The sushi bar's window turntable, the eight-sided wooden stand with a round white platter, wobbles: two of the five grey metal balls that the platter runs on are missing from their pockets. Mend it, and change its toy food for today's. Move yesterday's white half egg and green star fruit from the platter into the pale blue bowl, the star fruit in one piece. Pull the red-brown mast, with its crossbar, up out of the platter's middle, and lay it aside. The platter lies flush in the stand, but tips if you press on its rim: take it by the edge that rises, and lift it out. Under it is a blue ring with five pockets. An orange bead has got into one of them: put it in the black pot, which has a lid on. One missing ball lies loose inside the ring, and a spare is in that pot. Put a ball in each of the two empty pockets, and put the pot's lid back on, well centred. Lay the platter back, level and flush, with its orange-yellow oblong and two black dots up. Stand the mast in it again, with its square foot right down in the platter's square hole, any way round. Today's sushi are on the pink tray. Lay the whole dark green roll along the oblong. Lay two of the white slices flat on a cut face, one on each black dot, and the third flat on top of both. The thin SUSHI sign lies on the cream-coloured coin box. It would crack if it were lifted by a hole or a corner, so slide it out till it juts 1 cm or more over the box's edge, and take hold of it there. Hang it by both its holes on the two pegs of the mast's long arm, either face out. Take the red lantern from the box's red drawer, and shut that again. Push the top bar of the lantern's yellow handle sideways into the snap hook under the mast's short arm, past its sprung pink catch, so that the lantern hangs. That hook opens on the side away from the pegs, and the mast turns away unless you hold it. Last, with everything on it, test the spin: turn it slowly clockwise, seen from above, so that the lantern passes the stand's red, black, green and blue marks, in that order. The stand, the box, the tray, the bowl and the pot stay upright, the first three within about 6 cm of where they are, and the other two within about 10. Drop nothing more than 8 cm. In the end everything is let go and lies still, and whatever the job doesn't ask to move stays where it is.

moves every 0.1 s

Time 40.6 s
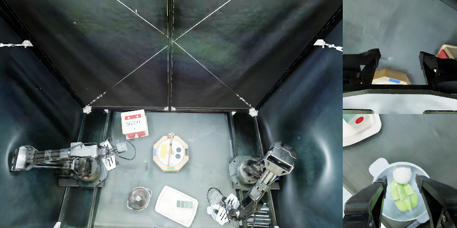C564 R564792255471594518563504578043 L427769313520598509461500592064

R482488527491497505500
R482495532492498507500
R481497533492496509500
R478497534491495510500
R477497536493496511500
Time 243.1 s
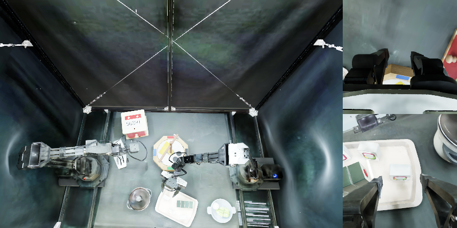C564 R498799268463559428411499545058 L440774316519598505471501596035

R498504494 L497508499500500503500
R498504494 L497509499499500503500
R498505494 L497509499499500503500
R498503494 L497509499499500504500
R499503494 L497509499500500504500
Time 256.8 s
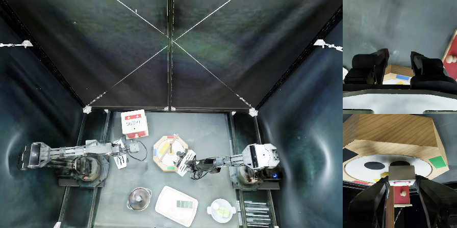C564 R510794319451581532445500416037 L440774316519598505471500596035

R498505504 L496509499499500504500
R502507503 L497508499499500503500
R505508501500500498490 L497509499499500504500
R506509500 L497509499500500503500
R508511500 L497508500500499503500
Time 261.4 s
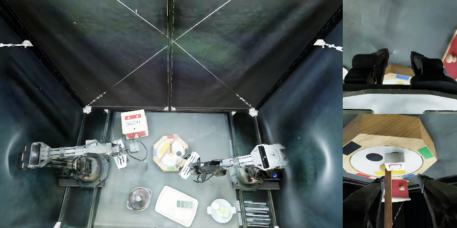C564 R515786312451582532443498418050 L440774316519598505471500596035

R511496466495506498500 L497508499499500504500
R507502463494510497500 L497509499499500504500
R503502465495508497500 L497508499499500503500
R502503462495508497500 L497508499500499503500
R503504461494511496500 L497508500500499503500
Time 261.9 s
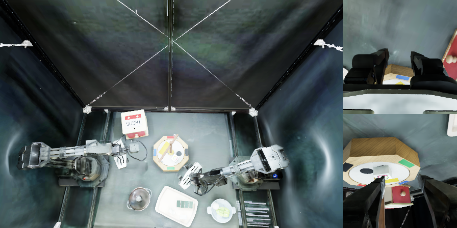C564 R517786298459586531432493427050 L440775316519598505471500596035

R504505460495510496500 L497508499499500503500
R504505458495511496500 L497508499499500503500
R504504457495513496500 L497509499500500503500
R504504462496512496500 L497508499500500503500
R505503461496512496500 L497508499500500503500
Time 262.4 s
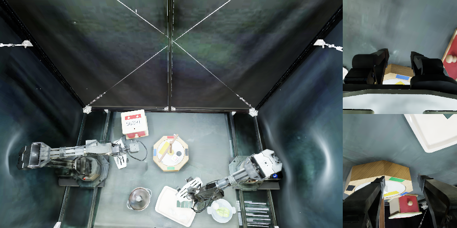C564 R517788282470590531418492443050 L440774316519598505471500596035

R505503459496514496500 L497508499499500503500
R504503464497512497500 L497508499499500504500
R505503462497512497500 L497508499500500503500
R504502460496514497500 L497508499500500503500
R504502466497511497500 L497508499500500503500
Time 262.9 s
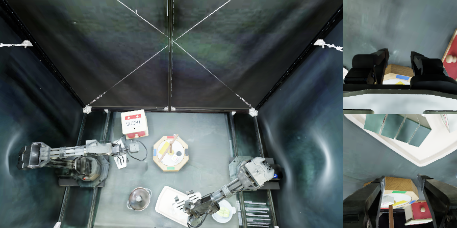C564 R518789267480593532407493463050 L440774316519598505471500596035

R505501464497512497500 L497508499499500503500
R505502460497515497500 L497508499499500503500
R505501466498512497500 L497508499500500503500
R505500463497511497500 L497508499500500504500
R505499464497513497500 L496509499500500504500
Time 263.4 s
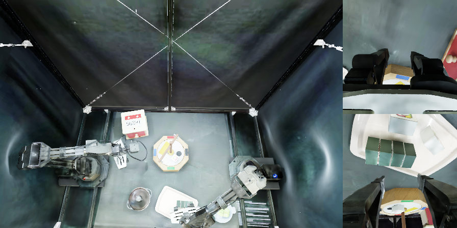C564 R519790253491594532401496485050 L440774316519598505471500596035

R505499467498512497500 L497508499500500503500
R506499470498510498500 L497509499499500504500
R505498473498508498500 L497509499499500503500
R504497477498506499500 L497508499499500503500
R504497480498505499500 L497508499500500503500
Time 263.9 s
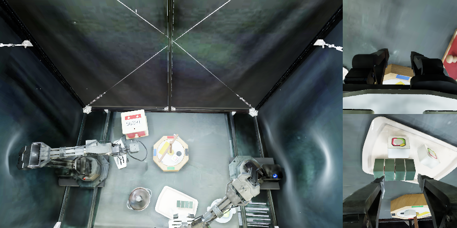C564 R519791243499595531400499500050 L440774316519598505471501596035

R504497483498504499500 L496509499500500504500
R503497485498503499500 L497508499500500503500
R503496487498502500500 L497508499499500503500
R503496488498502500500 L497508499499499503500
R503496492 L497508499499499504500
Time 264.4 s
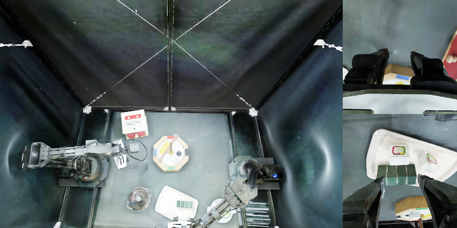C564 R519792239501595530400500506050 L440775316519598505471501596035

R501496496500500501500 L497508499500500503500
R500496498 L497508499500500503500
R500496498 L497508499500500503500
R500496497 L497508499499500503500
R501496496 L497508499499499503500
R501495496 L497508499499499503500
R501496497 L497508499500500503500
R502495497 L497508499500500503500
R502495497 L497508499500500503500
R501495497 L497508499499499503500
R502495497 L497508499499499503500
R502496496 L497508499499500503500
R502495496 L497508499500500503500
R502495496 L497508499500500503500
R502495497 L497508499500500504500
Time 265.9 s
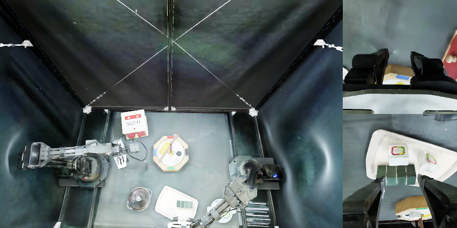C564 R519792239501595530400499507050 L440774316519598505471500596035

R502495497 L497509499499500504500
R501495497 L497509499499499504500
R502495496 L497508499499499503500
R502495496 L497508499500500503500
R501495497 L497508499499500503500
R502496497 L497508499499500503500
R502495497 L497509499500500504500
R502496497 L497508499500500503500
R501495497 L497508499500500504500
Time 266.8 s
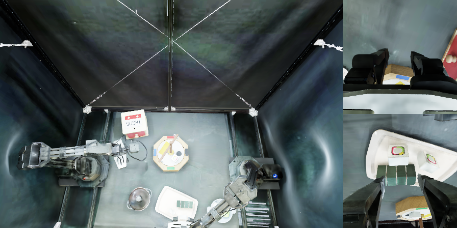C564 R519792239501595530400499507050 L440775316519598505471500596035

R501495497 L497509499499500504500
R502495496 L497508499499499503500
R502496497 L497508499499499503500
R502495497 L497508499500500503500
R502495496 L497508499500500503500
R502496496 L497508499499500503500
R501495497 L497509499499499504500
R502496497 L497508498499500503500
R501495497 L497508499500500503500
R502496496 L497508499500500504500
R502496497 L497508499500500503500
R502495496 L497508499499499503500
R502495496 L497508499499499503500
R502495496 L497508499499500503500
R502496496 L496509499500500504500
R502496497 L497509499500500504500
R501495497 L497508499499500503500
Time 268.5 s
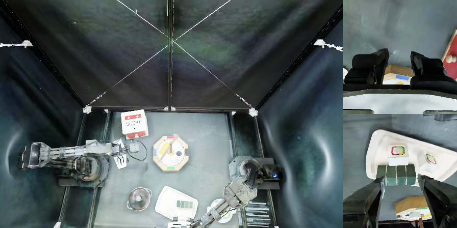C564 R519792239501595530400499507050 L440775316519598505471500596035

R502496497 L496509499499499504500
R502496496 L497508498499499503500
R502496497 L497508499500500503500
R502496497 L497508499500500503500
R502498497 L497509499500500504500
R503499497 L497508499499500503500
R504502497 L497508499499500503500
R505503498 L497509498499500504500
R506504498500500499500 L497508499500500503500
R507506499 L497508499500500503500
R507506499 L497508499500500503500
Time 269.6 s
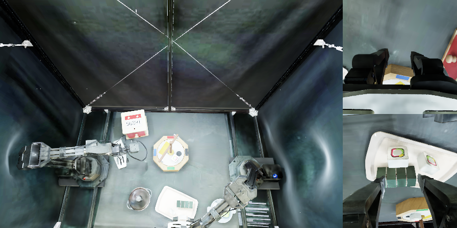C564 R519793239501595530400499507050 L440775316519598505471500596035

R507507499 L497508499499500503500
R508507499 L497508499499500503500
R507505498 L497509499500500504500
R506505498 L497508499500500503500
R506507499 L497508499499500503500
